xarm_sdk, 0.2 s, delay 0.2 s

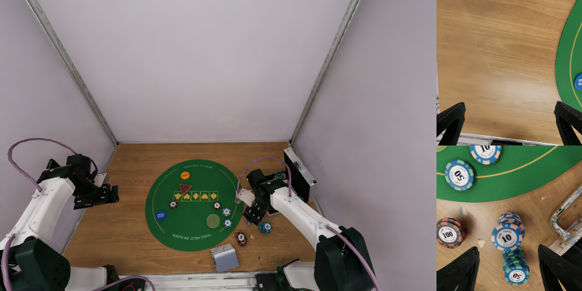R 232 -215 89, 9 10 -99, 78 -62 0, 57. L 267 384 159, 16 3 -99, 17 -99 0, 88. Camera -64 -50 817, 69 -3 -72, -3 -100 1
right.set_servo_cartesian([231.7, -214.7, 88.7, 179.7, -7.7, 51.6])
right.set_gripper_position(548)
left.set_servo_cartesian([266.9, 383.7, 158.6, 179.9, -9.3, 10.0])
left.set_gripper_position(847)

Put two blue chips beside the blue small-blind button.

right.set_servo_cartesian([229.4, -214.1, 78.2, 180.3, -8.4, 52.4])
right.set_gripper_position(555)
left.set_servo_cartesian([266.7, 383.6, 158.9, 179.8, -9.4, 9.9])
left.set_gripper_position(850)
